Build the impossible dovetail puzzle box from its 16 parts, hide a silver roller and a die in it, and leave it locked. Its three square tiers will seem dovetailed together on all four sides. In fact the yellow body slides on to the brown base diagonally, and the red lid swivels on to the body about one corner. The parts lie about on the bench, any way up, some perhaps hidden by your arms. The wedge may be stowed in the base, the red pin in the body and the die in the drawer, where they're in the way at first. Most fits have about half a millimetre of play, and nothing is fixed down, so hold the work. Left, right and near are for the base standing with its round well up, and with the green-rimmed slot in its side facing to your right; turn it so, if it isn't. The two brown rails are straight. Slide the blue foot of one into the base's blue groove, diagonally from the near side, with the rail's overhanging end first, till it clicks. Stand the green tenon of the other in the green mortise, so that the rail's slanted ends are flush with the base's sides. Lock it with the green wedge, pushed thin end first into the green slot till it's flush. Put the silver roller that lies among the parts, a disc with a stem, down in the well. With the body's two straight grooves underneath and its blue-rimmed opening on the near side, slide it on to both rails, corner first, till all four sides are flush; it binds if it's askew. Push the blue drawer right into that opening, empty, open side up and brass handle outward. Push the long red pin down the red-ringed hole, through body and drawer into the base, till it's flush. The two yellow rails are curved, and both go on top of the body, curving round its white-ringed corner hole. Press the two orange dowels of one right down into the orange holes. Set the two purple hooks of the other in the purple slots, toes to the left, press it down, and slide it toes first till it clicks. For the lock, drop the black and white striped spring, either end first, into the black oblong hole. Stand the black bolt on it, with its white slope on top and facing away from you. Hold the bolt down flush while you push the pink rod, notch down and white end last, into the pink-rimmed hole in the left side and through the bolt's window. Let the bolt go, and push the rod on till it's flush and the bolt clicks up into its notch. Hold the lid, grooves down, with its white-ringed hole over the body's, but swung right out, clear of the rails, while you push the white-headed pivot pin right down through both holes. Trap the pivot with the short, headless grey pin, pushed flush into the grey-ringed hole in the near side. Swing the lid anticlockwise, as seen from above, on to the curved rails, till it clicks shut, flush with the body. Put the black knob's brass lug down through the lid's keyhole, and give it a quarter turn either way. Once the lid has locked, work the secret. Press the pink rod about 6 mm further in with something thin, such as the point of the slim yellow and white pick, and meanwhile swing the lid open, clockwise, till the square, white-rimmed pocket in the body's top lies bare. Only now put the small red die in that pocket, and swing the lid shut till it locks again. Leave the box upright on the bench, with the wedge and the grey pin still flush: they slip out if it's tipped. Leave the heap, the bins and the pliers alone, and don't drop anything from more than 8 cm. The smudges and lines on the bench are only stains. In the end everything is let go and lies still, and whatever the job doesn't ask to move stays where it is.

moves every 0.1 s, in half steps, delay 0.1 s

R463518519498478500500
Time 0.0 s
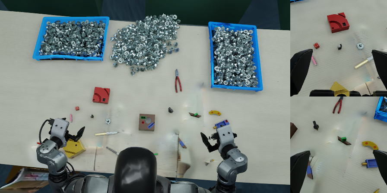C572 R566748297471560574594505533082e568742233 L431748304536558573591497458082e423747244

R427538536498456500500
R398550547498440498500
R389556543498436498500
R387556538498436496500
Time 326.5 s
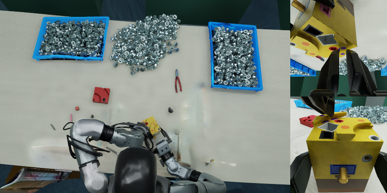C572 R507775300451509586587501549072e565746242 L498765306514586548403501526010e447712291

R500502500500500500509 L500502498500500500505
R496500496
R494500497
R496500496
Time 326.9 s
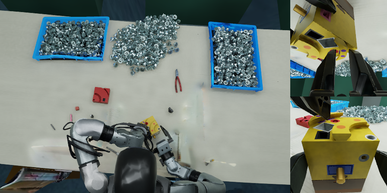C572 R508775301453509588588500547081e564746242 L498766305514587547404501527016e447712291

R494500497
R508498473 L497480488500500498500
R520496450 L494460474498498498500
R531492435 L493458464473484488500
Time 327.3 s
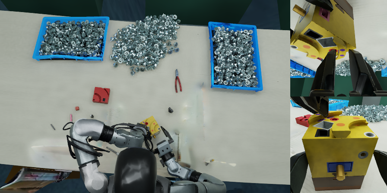C572 R510775299453510588588501547081e565745241 L498764304514587548403501526016e447712290

R533490433502494500500 L495468460450470478500
R551492438487494493500 L495482460435460471500
R569496440475492488500 L498488458433460469500
R590500444460494483500 L501490460433458469500
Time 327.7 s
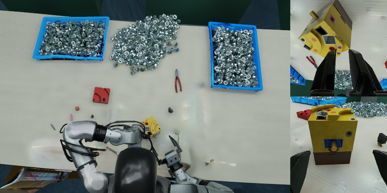C572 R520775289454515587588498547081e571737235 L496759297517595525402516507016e441710288

R600506447454496482500 L501490462435458467500
R606508449450498480460 L499488468437456465500
R610510449450500482460 L496488472437456465500
R614512446448502480466 L496484478439454465500
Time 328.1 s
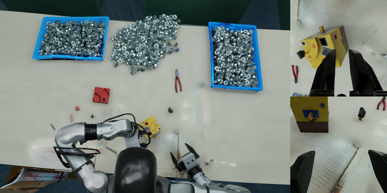C572 R541775280458547578587498549049e577714236 L494759291534594491410530467016e433713283

R618512446450502480485 L495482484441454463500
R624514443450502476494 L489478493445450463500
R630514443450502476500 L484476501446448460500
R633514441447502472500 L477472510450446460500
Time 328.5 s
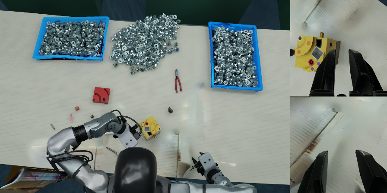C572 R558776273464568564587500549035e575701238 L492758289554581476429529436016e426716277

R637514438447504472500 L471470516454444460500
R595508456464504481500 L460468527458440459500
R554502475481504490500 L453470534460438459500
R521498488492500495500 L439476543466434459500
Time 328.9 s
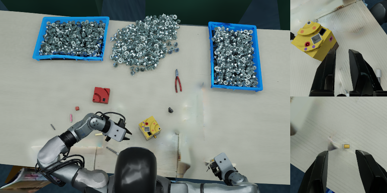C572 R575778265473585546588501548035e573696239 L485755291577560479461518410016e420715267

R517498491494500495500 L428482548470432458500
R515498491496500494500 L424490549479436466500
R513498491 L428494548486444471500
R513498491 L443498539492458479500
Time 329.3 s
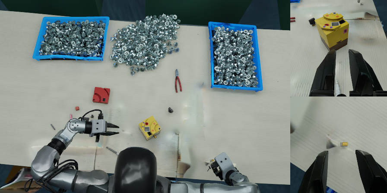C572 R576779265474585545588501547035e573696239 L473754298591541502500504400016e417713259

R513498489 L454500530497468484500
R513498489 L470498521499478492500
R513498489 L477498514500484496500
R513498489 L485498509500490498500
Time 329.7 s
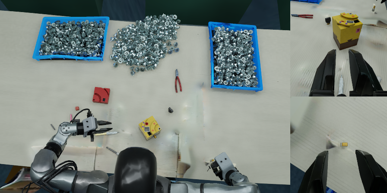C572 R576779265474585545588501547035e573696239 L467754302593534515516501401016e416713257

R513498489 L489498507500494498500
R509498491 L492498505
R505498494 L492498505
R504500496 L494498504
